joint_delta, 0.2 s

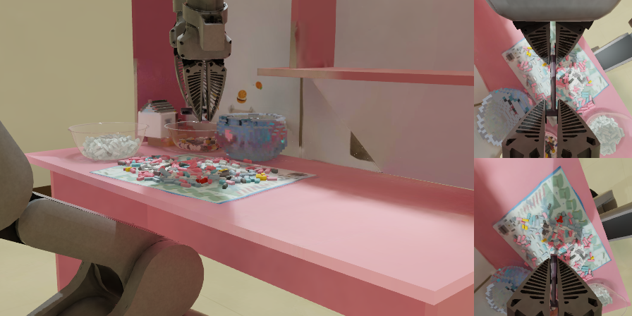R joints 35 -37 -125 -112 -69 55 6, 456 -78 126, 12 17 -98, -87 48 -2, 12. L joints -30 18 127 -85 -46 18 -61, 511 17 145, -6 -12 -99, -87 49 -1, 26. Camera -276 -986 258, 66 73 -19, 74 -67 0

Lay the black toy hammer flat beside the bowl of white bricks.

R500500500500500500500488 L510497503501501502508501
